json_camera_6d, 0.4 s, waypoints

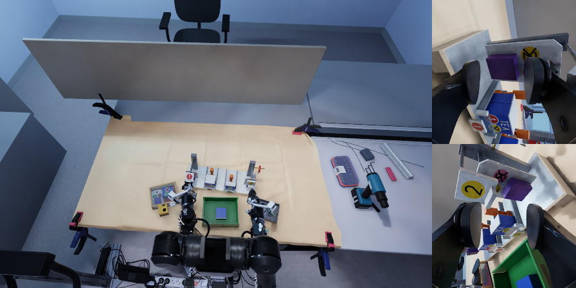R 182 247 1183, 0 -65 76, 40 70 59, 46. L -142 194 1259, -12 -71 70, 18 -71 -68, 47. Camera 1255, 1 -55 -83
{"right": {"position": [0.182, 0.247, 1.183], "rotation": [0.914, -0.306, -0.265, 0.405, 0.699, 0.589], "gripper": 0.046}, "left": {"position": [-0.142, 0.194, 1.259], "rotation": [-0.977, -0.047, -0.209, 0.180, -0.708, -0.683], "gripper": 0.047}}

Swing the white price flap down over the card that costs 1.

{"right": {"position": [0.182, 0.247, 1.183], "rotation": [0.915, -0.306, -0.264, 0.404, 0.699, 0.590], "gripper": 0.047}, "left": {"position": [-0.137, 0.229, 1.209], "rotation": [-0.975, -0.075, -0.209, 0.201, -0.702, -0.683], "gripper": 0.047}}
